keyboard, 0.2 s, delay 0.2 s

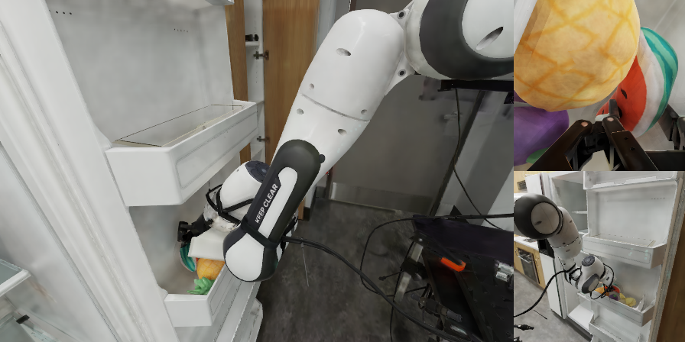R -197 454 448, -59 78 23, -80 -53 -28, 42. Camera 521, -1 45 89, 100 3 0

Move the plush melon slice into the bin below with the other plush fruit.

> w1 x39
